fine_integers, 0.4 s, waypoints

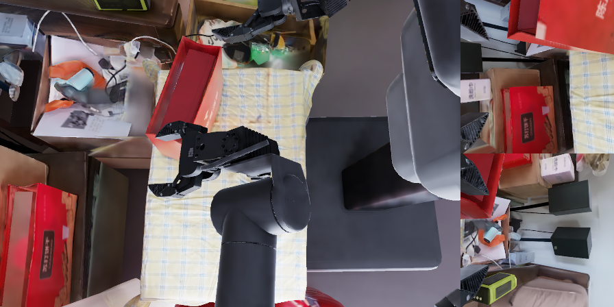R 334 -295 249, 94 1 -33, 1 -100 0, 89. L 432 38 257, 72 -5 -69, 7 100 1, 91. Camera 285 179 965, 0 -22 -97, -100 -2 0
33417,-29490,24931,-25571,-198,-18162,8939,43167,3816,25681,881,23354,-301,9105

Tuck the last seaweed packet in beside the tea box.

done
